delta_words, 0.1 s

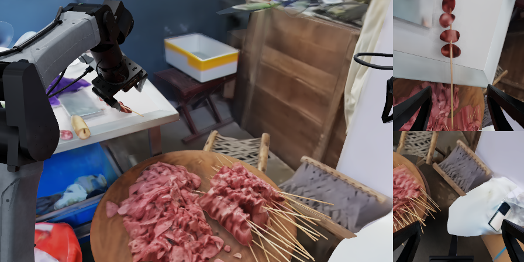R 392 281 468, -1 89 45, 100 1 0, 98. L -174 353 679, 6 88 47, 66 -39 64, 70. Camera 577, 0 56 83, 100 0 0

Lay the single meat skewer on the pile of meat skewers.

L left 3 down 30 away 11 tipnear 3 cw 2 tipright 3 close 26
